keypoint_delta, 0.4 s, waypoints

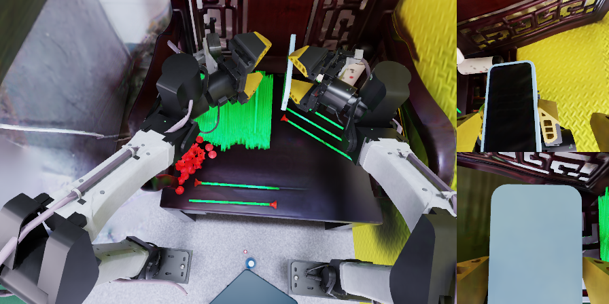R 123 441 362, -77 5 64, 6 100 -1, 76. L 49 404 353, 81 3 59, 8 -100 -6, 94. Camera 711, -3 93 37, 100 4 0

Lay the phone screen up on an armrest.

R491482504493528486481446486 L507511502495503510506504491
